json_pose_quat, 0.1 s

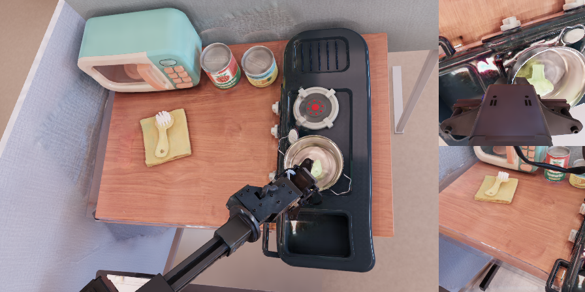R 261 -204 72, 20 -7 -98, 94 -27 21, 8. Camera 148 -258 741, 26 29 -92, 8 -96 -28
{"arm": {"position": [0.261, -0.204, 0.072], "rotation": [0.087, 0.796, 0.596, 0.060], "gripper": 0.008}}

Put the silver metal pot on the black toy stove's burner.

{"arm": {"rotation": [0.088, 0.796, 0.595, 0.061], "gripper": 0.022}}
